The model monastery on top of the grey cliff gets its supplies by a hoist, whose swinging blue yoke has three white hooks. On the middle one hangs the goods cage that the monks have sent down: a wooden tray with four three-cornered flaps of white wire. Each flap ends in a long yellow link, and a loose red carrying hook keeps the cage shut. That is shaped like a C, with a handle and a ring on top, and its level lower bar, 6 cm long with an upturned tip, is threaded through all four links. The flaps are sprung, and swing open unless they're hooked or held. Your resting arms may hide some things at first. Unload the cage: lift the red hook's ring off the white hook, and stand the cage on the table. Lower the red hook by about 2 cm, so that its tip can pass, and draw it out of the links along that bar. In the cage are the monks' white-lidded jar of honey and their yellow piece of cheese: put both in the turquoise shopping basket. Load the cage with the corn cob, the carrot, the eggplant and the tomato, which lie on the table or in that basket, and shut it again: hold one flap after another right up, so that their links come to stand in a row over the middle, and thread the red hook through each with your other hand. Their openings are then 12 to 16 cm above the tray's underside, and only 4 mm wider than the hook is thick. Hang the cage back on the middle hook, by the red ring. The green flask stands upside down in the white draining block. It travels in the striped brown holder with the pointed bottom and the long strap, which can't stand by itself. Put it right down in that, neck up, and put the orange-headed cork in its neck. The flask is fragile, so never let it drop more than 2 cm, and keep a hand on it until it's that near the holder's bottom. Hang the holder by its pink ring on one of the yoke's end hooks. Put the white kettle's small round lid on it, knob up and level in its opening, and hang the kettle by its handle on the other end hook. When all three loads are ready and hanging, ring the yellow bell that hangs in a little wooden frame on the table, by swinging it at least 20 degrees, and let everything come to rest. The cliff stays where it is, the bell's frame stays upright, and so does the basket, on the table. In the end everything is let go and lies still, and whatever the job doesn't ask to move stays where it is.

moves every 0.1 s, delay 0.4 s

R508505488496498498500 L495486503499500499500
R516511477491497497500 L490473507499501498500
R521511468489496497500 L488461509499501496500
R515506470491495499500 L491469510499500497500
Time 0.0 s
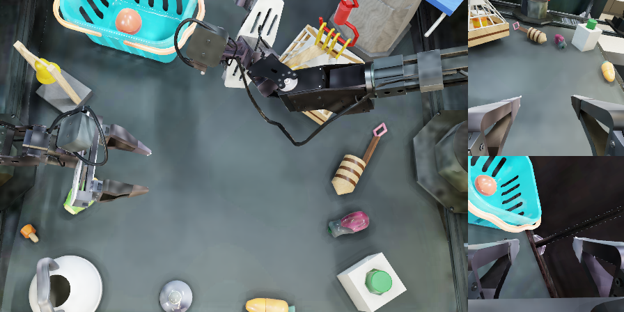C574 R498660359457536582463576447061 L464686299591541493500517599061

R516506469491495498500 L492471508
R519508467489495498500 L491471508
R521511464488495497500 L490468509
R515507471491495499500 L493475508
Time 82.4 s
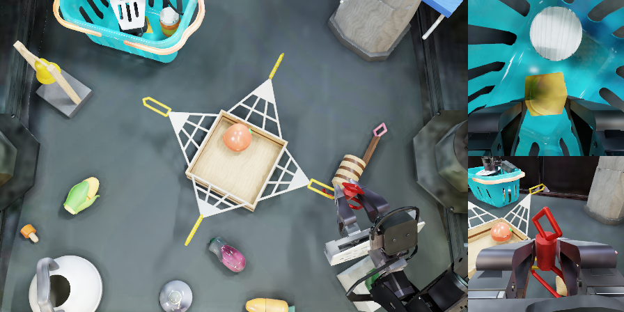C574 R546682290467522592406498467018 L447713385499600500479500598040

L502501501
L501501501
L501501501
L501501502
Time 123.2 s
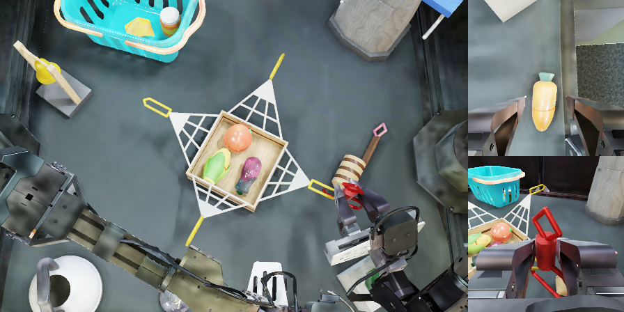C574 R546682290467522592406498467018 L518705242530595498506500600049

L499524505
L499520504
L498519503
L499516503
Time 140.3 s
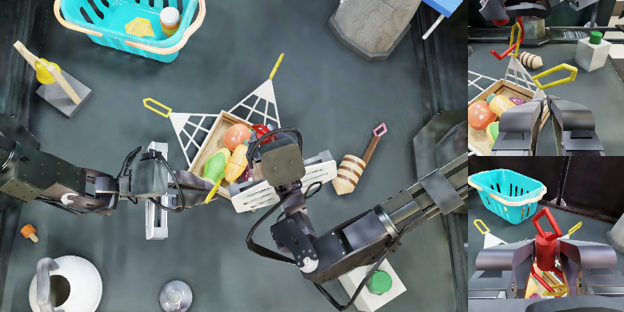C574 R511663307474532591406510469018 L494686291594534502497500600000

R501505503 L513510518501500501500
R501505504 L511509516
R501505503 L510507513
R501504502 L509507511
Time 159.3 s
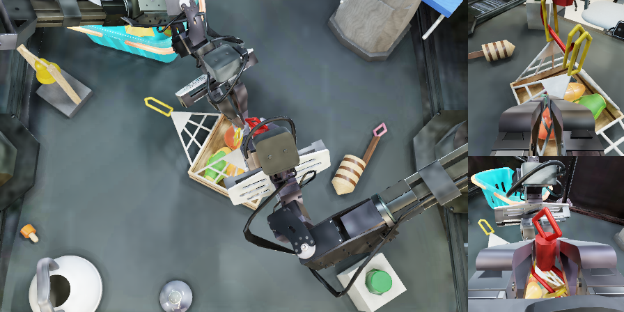C574 R509666310470533589407510465018 L505693321548553430582503558000

R487496506
R486497507
R487497505
R488496503
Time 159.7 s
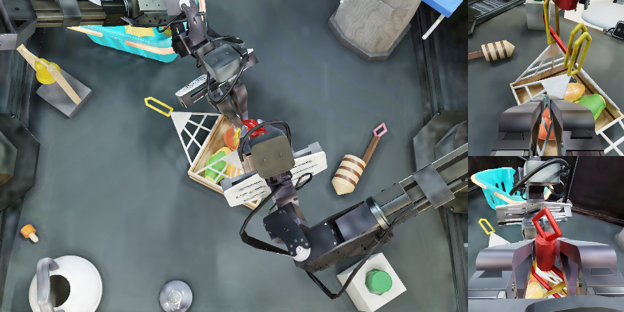C574 R507666310470533590407510465018 L505693321548553430582503558000

R489496503
R490496503
R491497503
R496497501
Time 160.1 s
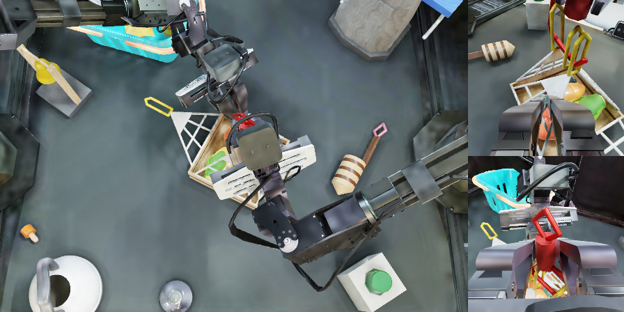C574 R504666313471533590407510466018 L505693321548553430582502558000

R501496498
R500496497
R500496498
R501496498
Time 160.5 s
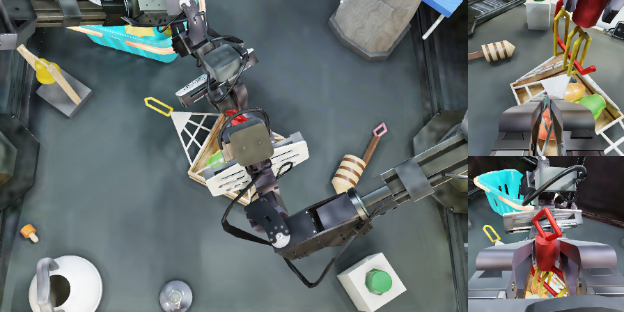C574 R502666314470533590407510465018 L505693321548553430582502558000

R501497498
R500497497
R500496498
R501496498
R500495498
R500496498
R501496498
R501497498
R500496498
R500496498
R501496498
R500496498
R500496498
R500494499499498502490 L499498509
R500493500500497502490 L499497517501500501500
R500494500 L496487526501499500500
R500496498499499502490 L495478535
R501496498 L495476533
R501495498 L492478525502493500500
R500496498 L488481515503487501500
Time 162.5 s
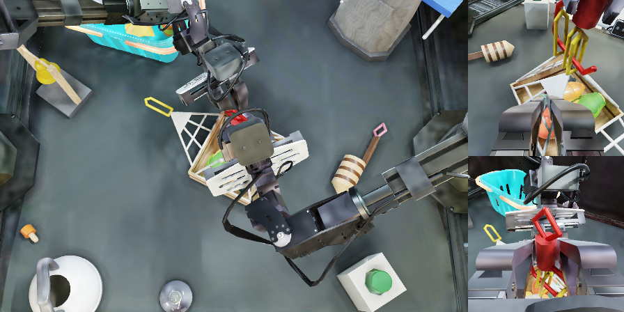C574 R501666314469533589407511464018 L505692323546554430583502556000

R500496498 L488479503503482501500
R501496498 L488478497502479501500
R501496498 L488478494502478500500
R500496498 L486481494504478500500
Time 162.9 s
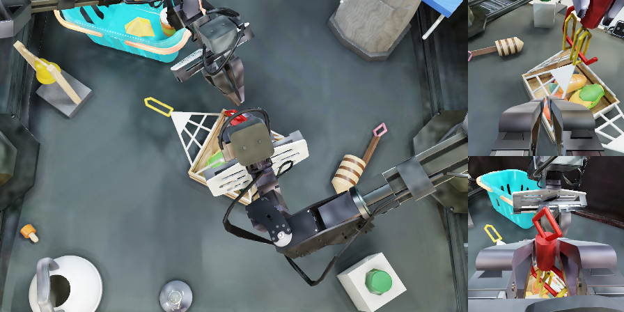C574 R501666314469533589407510464018 L503687331550556434579503561000

R500496498 L484483495504478499500
R501496498 L484484497505478498500
R501496498 L483484498504477497500
R500496498 L482484497504477496500
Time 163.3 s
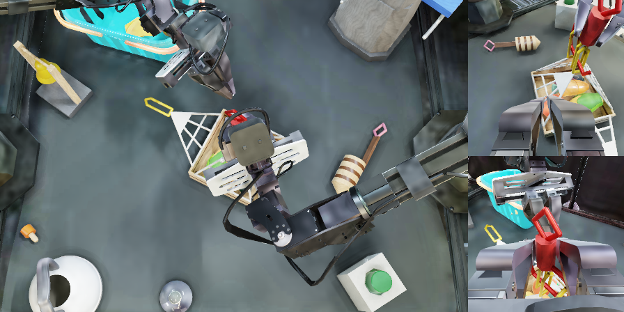C574 R501666314469533589407510464018 L498680331564559451560501580000

R501496498 L481485497503478495500
R501496498 L480486497503478494500
R501496498 L480488498502478493500
R501496498 L480489499502478493500
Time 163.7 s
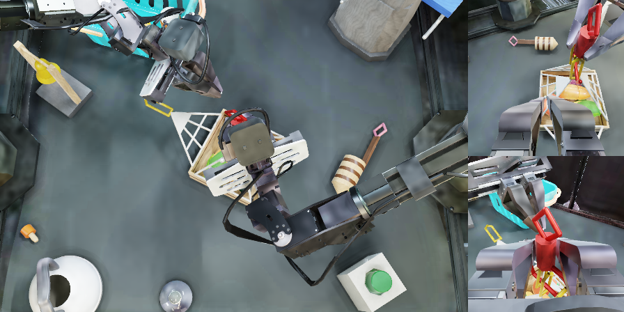C574 R501666314469533589407510464018 L493674329577559473537494593000

R500496498 L479495499501478493500
R500496499 L479498498501479493500
R501497499 L478503499499480493500
R501497499 L478507499498480494500
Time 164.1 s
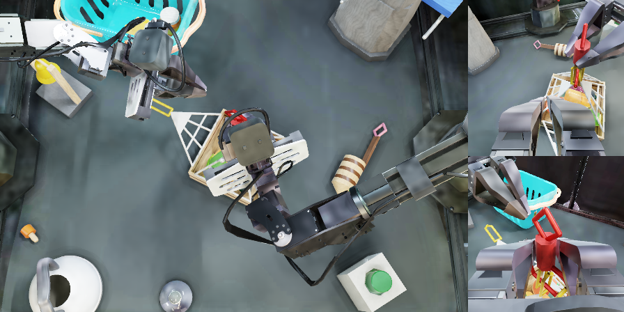C574 R501666314469533589407510464018 L487669328585552497510489599000

R500498499 L477514500496480495500
R500498499 L476519500493479495500
R500498499 L475527500495479496500
R501498499 L475535499498480498500
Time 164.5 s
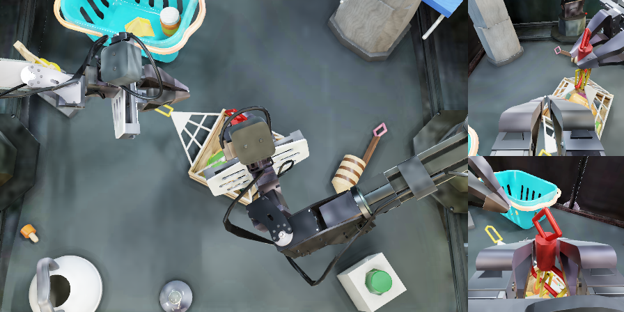C574 R501666314468533589407509464018 L480667326588543518485491598000

R500498499 L481530500500485500500
R500498499 L483532499504488499500
R500499499 L482536500507487497500
L486542499508492498500
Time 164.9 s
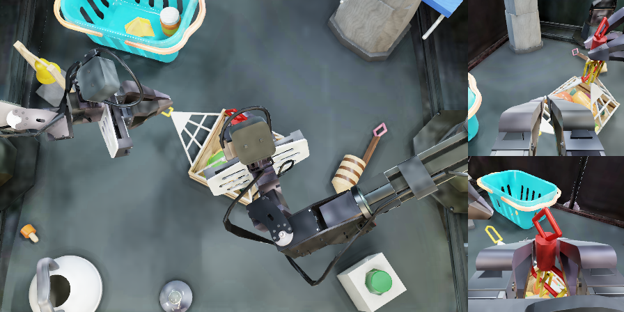C574 R502665314468533589407509464018 L472674324584540536460502592000

L491543499507498500500
R500498499 L493544503505500501500
L494532502504501502500
L505527507503501501500
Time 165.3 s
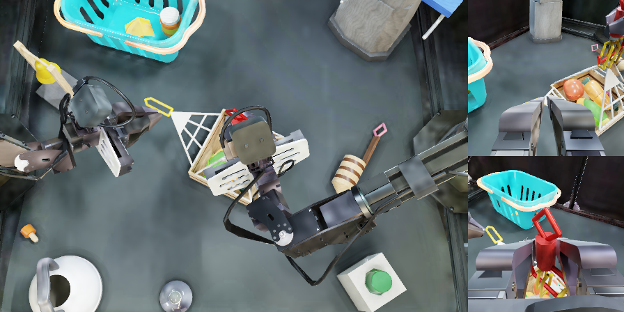C574 R502665314468533589407509464018 L467686322580536549447503585000

L516527512
L516524515502500500500
L518501515502499499500
L519482513501499498500
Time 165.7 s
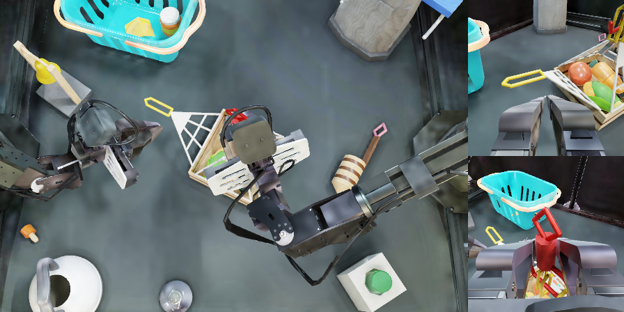C574 R502665314468533589407508464018 L467697322579535550446501584000

L520471504
L520465495500500499500
L514474493
L520483489500501500500
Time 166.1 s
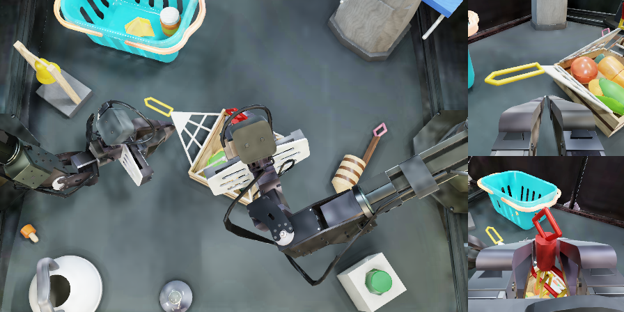C574 R502665314468533589407508464018 L473700326579535551446501584000

L527489485501501501500
L522492488
L521497488
L521500490
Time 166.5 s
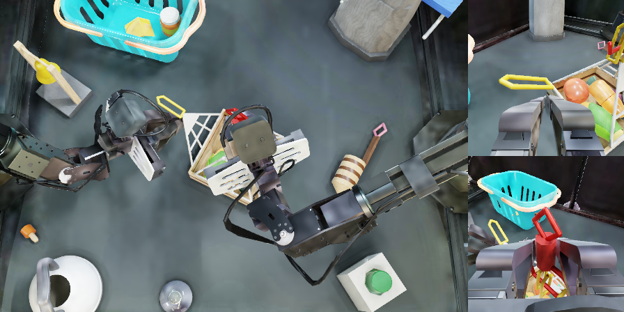C574 R502665314468533589407508464018 L479691325578535551445501584000

L521500489
L514500492
L512502494
L512503495
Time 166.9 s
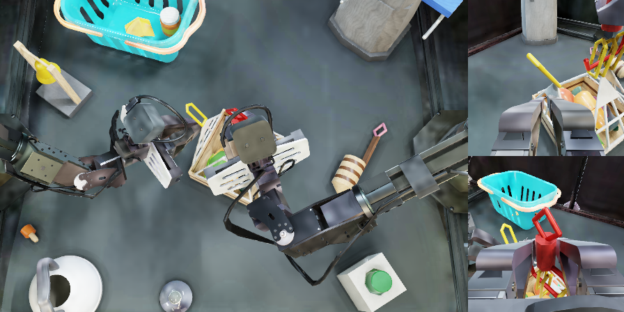C574 R502665314468533589407508464018 L487689320578536551445502584000

L511503495
L510502496
L509503496
L508502497
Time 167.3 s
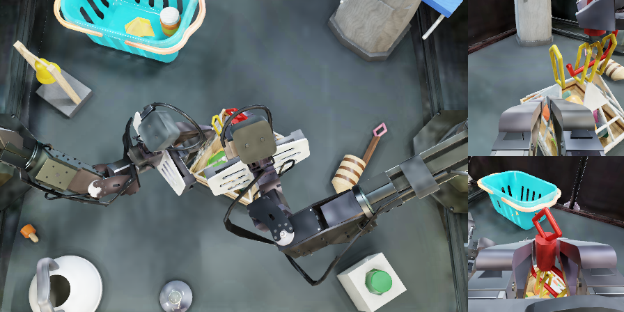C574 R502665314468533589407508463018 L491689318578536551445502584000

L506501499
L503500499
L501499502
L500498503
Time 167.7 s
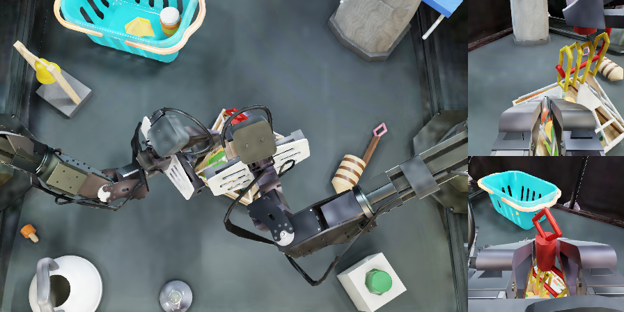C574 R502665314468533589407508463018 L494690316578536551445502584000

L500498503
L500499503
L500498502
L501497502
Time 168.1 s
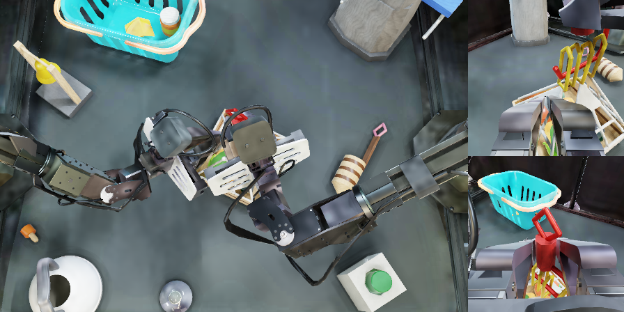C574 R502665314468533589407508463018 L495690316578536551445502584000

L500498502
L500498501
L501498502
L501498503
L501498502
L500498502
L500498502
L500498502
L500498502
L500498502
L500498502
L500499502
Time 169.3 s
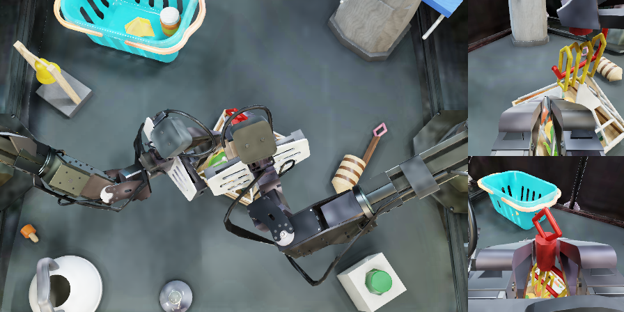C574 R502665314468533589407508463018 L495690316579536550446501584000

L500498503
L500498502
R502494499503500505490 L500498502
R503488497507500510490 L500498502
R504485496507499510490 L500499502
R504485497505499507490 L500499502
R504485498503499506490 L500498502
R504487498503500505490 L500499502
R503494499502500503490 L500498502
R501498500501500501490 L500498503
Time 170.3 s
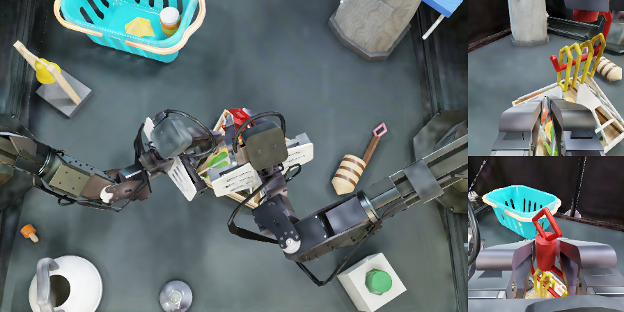C574 R502661313465524591407500464018 L495690316579536550446501584000

L500499502
L500498503
L490495504
L480491507
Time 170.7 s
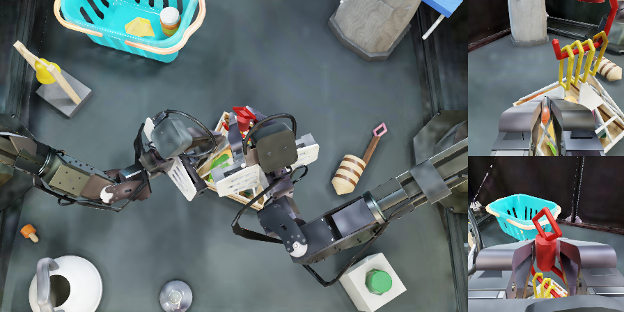C574 R503659313464521591407497464018 L495690316579536550446501584000

L469486502
L465482495502499500500
L469484492
L475488492500501504514
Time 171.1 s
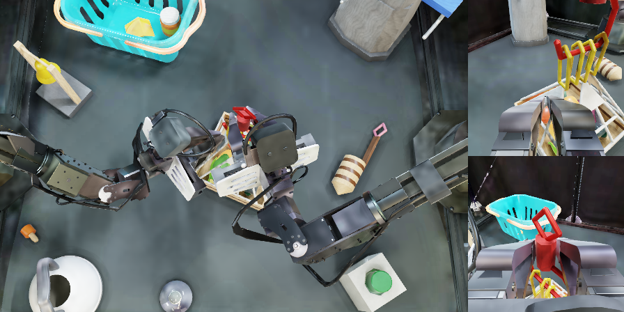C574 R503659313464521591407497464018 L492689317579536550446501584000

L479491495500503509507
L478489495498505512508
L476487494497506512500
L475485495495507511510
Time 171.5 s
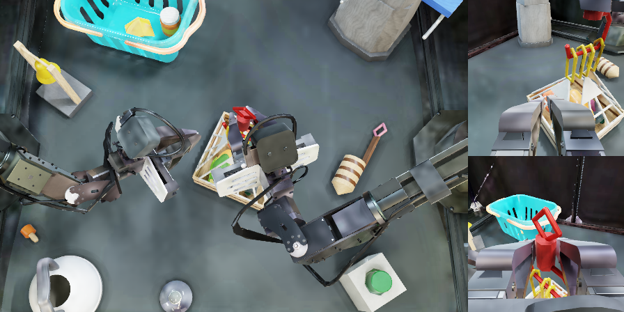C574 R503659313464521591407497464018 L482683314578536550446500584003

L474485497494508511507
L475485496494510509511
L475485497493511507507
L476486497493512504510
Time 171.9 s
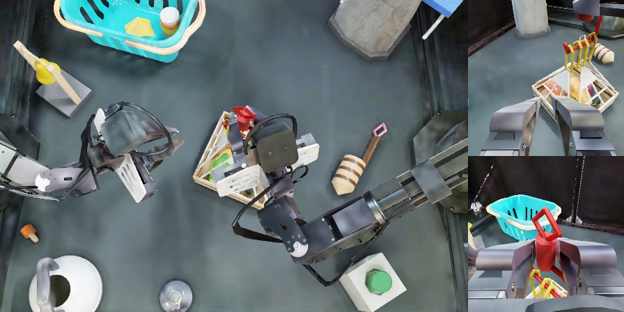C574 R503659313464521591407497464018 L475678311576549543453495588014

L477487496493513502507
L477487495494514499511
L477486494495514497508
L477487494497514494511
